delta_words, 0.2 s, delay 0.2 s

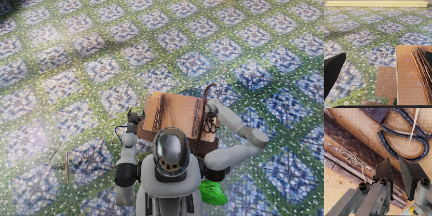R 340 1406 647, 1 100 1, 42 1 -91, 15. L -218 1270 705, 10 25 96, 99 1 -11, 98. Camera 1479, -2 87 49, 100 2 0

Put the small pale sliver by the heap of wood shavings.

R right 39 down 7 near 7 cw 5 close 1
